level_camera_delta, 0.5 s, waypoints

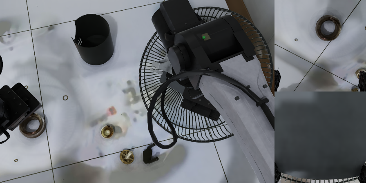R 160 567 253, 44 86 27, 35 -44 83, 92. L -252 637 185, -2 100 8, 69 -4 72, 93. Camera 787, 0 93 38, 100 0 0

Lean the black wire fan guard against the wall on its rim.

R538492553537542472485 L500500500500500500501
